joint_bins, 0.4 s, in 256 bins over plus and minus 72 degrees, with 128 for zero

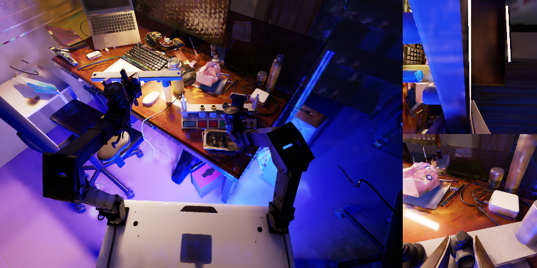R joints 28 105 53 34 37 13, 479 -160 107, 95 -16 -28, -17 -99 -1, 27. L joints -8 80 55 27 0 -89, 460 249 286, 99 -10 -1, 1 1 100, 17. Camera -177 -36 839, 56 3 -83, 5 -100 -1

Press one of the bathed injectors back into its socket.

128 128 128 129 128 128 55 128 128 128 128 128 128 0
